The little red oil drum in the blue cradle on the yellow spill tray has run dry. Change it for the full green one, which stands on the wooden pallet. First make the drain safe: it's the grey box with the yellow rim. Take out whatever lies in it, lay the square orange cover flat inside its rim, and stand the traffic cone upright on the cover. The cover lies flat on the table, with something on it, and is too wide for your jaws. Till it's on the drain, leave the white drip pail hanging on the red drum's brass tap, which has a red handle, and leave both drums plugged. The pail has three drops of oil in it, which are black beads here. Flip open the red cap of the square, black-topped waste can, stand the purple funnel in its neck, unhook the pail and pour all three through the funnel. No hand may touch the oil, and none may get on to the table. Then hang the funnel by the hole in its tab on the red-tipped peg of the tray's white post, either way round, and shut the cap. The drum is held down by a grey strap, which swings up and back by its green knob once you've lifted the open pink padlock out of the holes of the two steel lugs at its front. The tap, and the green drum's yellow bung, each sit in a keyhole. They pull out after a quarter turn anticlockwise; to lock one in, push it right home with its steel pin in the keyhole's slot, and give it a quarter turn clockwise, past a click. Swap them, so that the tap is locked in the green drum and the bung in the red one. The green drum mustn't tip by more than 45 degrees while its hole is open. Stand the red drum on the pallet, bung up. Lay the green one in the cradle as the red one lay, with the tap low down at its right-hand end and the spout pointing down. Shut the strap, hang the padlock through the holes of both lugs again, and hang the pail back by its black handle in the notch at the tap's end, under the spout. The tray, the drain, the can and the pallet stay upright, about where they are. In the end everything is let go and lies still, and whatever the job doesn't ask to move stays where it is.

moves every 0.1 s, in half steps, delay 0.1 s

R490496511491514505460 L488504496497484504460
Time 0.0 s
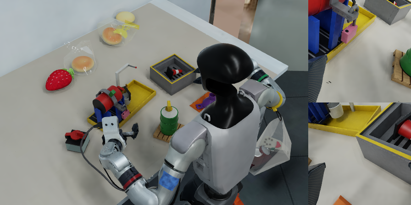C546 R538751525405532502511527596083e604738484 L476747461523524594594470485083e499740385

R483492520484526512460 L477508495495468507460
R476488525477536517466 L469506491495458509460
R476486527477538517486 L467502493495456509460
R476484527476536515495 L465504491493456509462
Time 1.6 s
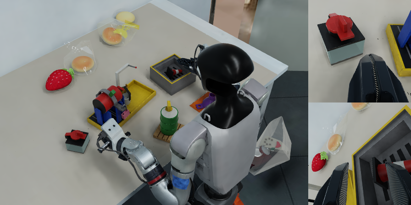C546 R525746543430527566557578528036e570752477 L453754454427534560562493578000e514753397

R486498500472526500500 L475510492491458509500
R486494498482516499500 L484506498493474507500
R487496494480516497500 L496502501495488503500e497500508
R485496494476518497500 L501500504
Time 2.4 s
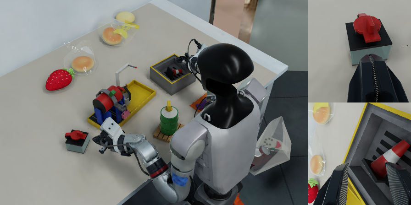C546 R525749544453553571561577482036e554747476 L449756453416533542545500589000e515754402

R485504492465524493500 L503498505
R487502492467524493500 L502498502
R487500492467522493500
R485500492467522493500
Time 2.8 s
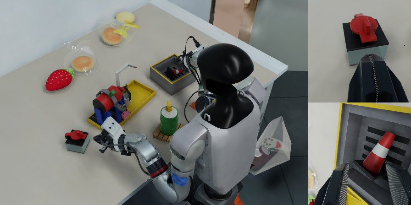C546 R525751543467570563557568454036e547741477 L449756453416533543546500589000e515754402

R483498491467522493500e458450508
R485498492467522491500e458446508
R487498494467522491500
R493502495467524489500
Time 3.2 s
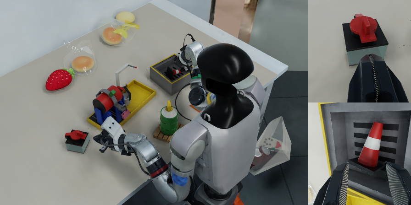C546 R525752542478584550549553431036e540734479 L449755453416533543546500589000e515754402

R490498497467524491500
R488494496469524491500e479440521
R490490499481514491500
R494492499495504491500
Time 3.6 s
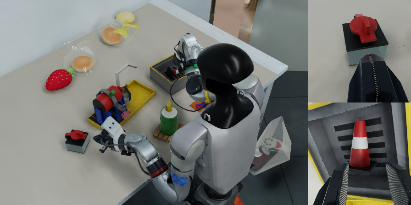C546 R524754541487594532538534414036e537726483 L449755453416533543546500589000e515754402

R495484505505498495500
R491476507510496497500
R489476506508494497500
R489474506510494497500
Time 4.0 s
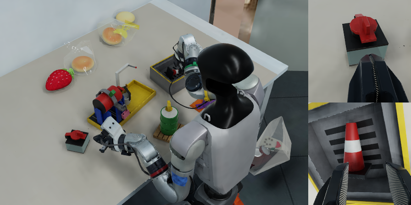C546 R525756541490595528536530412036e537724483 L449755453416533543546500589000e515754402

R489478506508494497500
R493484503506496499500
R496492501
R498496500
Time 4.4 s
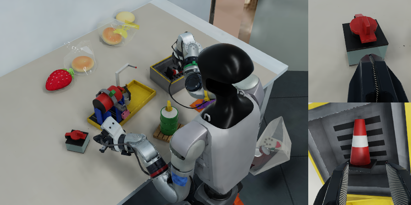C546 R524753541490594532538533414036e537724483 L449755453416533543546500589000e515754402

hold
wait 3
R498516512500502498500
R497528522502502498500
R499532520
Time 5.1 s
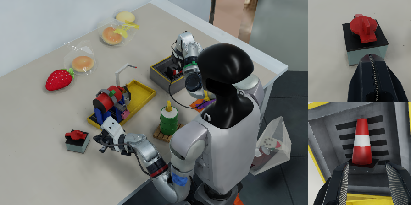C546 R523754543490594533539534414036e537724484 L449755453416533543546500589000e515754402

R502532516
R502532512e499494504
R504530511e497492504
R505524505498502498500
